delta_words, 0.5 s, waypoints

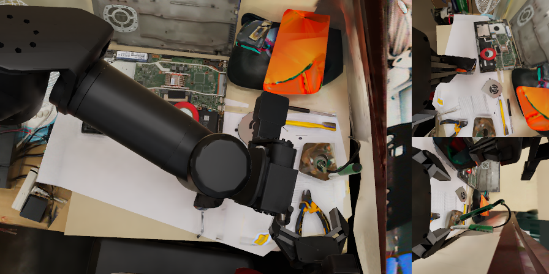R 267 739 64, -1 27 96, 100 0 1, 107. L 105 694 117, -16 97 18, 96 19 -20, 9. Camera 849, 9 96 26, 100 -9 0

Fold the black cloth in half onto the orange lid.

L left 6 up 74 away 37 tipaway 7 cw 27 tipleft 6 close 9
